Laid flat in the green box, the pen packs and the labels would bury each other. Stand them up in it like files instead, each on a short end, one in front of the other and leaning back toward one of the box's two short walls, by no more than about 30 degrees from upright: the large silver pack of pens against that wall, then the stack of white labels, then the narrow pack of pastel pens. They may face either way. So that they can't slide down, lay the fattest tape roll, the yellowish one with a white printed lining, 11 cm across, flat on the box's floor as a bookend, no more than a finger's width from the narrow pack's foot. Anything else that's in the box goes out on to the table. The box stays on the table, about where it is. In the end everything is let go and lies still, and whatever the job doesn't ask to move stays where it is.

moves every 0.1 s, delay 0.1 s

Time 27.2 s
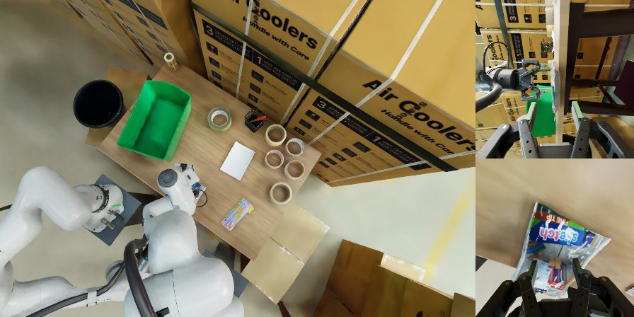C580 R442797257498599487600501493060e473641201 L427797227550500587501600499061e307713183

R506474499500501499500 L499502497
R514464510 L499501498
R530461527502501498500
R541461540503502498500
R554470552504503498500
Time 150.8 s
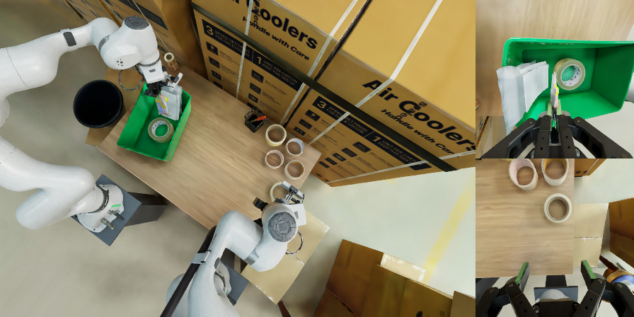C580 R535741242506599509583500444085e462638146 L418753360491596475469473409004e330660309

L498500498
L499500498
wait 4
L500505498501500499497
L500510497502500498497
L499518495503500498497
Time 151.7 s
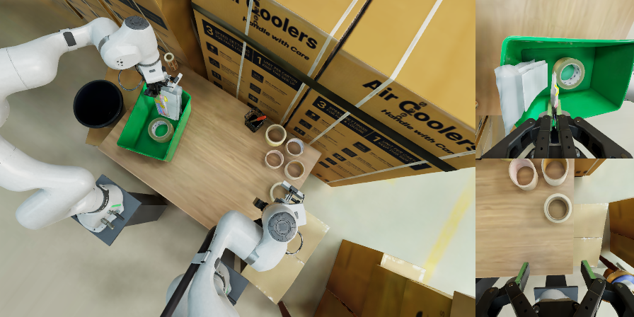C580 R535741242506599509583500444085e462638146 L418753359490596475469473409004e330660309

L499525495505500497497
L500529496506499497497
L500531496506499497497
L501529497504499497497
L502527497503499497497
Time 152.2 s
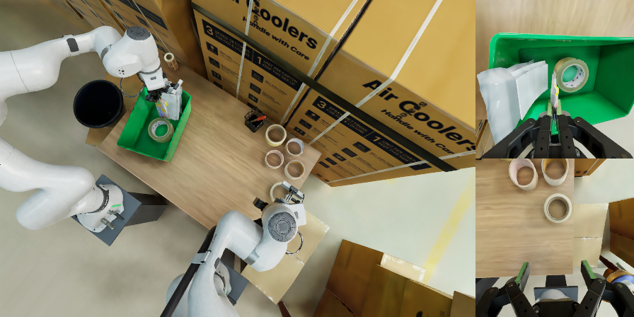C580 R535741242506599509583500444085e462638146 L417760357490597478468476408004e328660308

L503523499503499497497
L505520500503499496497
L506515500502499496497
L507512500502499496497
L507509500502499497497
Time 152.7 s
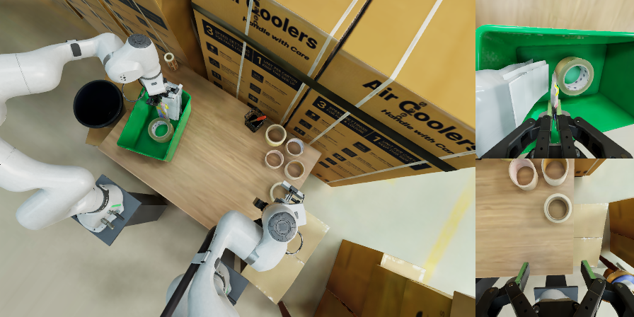C580 R535741242506599509583500444085e462638146 L415766357490597479468477408004e328660309

L508507500502499497497
L508506500501499497515
L508506500501499496515
L509505501501499496513
L508504501501499497500
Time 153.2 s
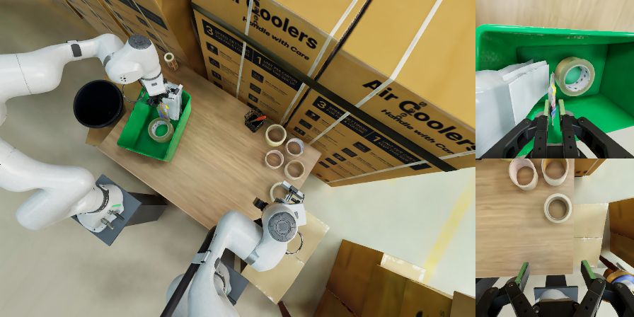C580 R535741242506599509583500444085e462638146 L416767357491597480468478408016e328660309

L506500503
L506497505
L507491509
L508486513
L509478515
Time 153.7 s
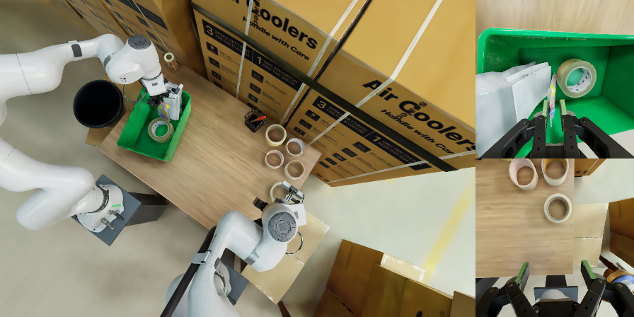C580 R535741242506599509583500444085e462638146 L417767358492598481468479407019e328661309

L509472515
L506471508498505499500
L503471502497510499500
L499480492496520497500
L496488485495527495500
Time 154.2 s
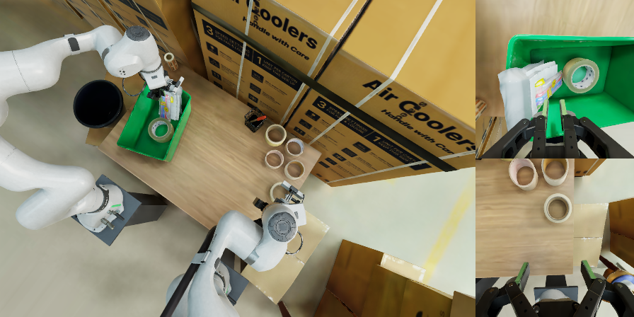C580 R535741242506599509583500444085e462638146 L419760362492598484465482408019e328660309

L491498478495535494500
L487507473495541493500
L485514469496545492500
L485517467496546491500e460524503
L487519467496547490500e460527503
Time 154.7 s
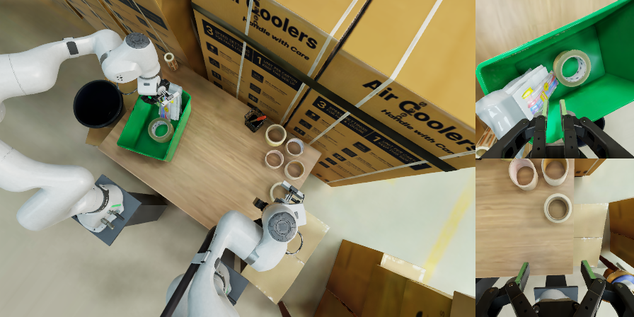C580 R535741242506599509583500444085e462638146 L417761356490598485429482432019e324662308

L489519467496547490500
L490518468496545489500
L491518469496544489500
L492517472496542490500
L493516473497540490500
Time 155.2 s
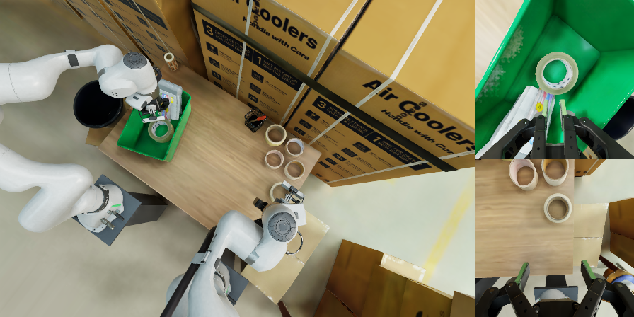C580 R535741242506599509583500444085e462638146 L412769345490599486403488480019e314669309

L494515476497537490500
L495513477498535490500
L496511480498530491500
L496509483499526492500
L498505488499518494500
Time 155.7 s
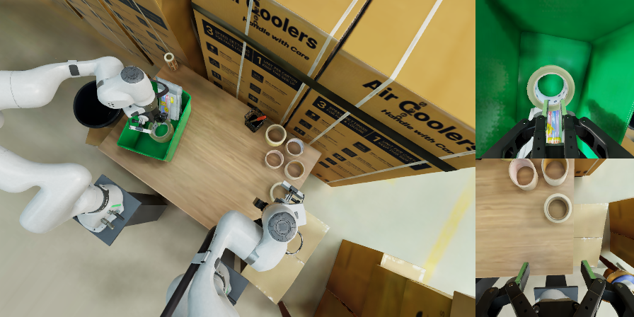C580 R535741242506599509583500444085e462638146 L410775337492599486402495521019e307675309

L499501493499511495500
L500499497500507496500
L500498499500505497500
L499497499500504498500
L499497499500503498500
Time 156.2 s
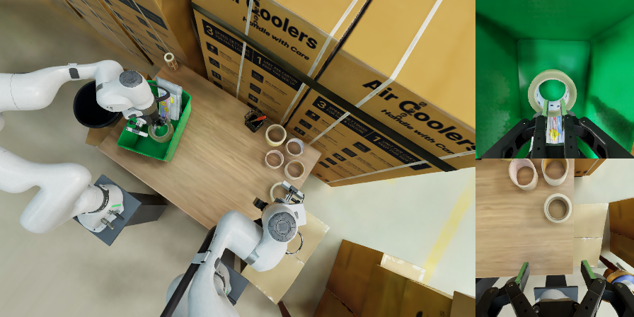C580 R535741242506599509583500444085e462638146 L409776335494599486405498530019e304678308

L499498499500503498500
hold
hold
hold
hold
